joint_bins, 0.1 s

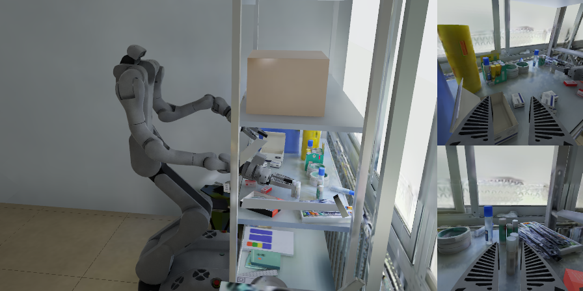R joints -76 -2 -10 -74 7 -1 -23, 500 -266 60, 95 -25 -18, -25 -97 2, 45. L joints 90 24 -6 -121 -11 45 -35, 359 163 137, 76 -51 -41, -56 -83 0, 78. Base. Camera 308 -1878 828, -9 94 -34, 100 9 0

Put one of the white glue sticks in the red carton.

128 128 128 130 128 130 128 0 128 128 128 128 128 128 128 170 128 128 128
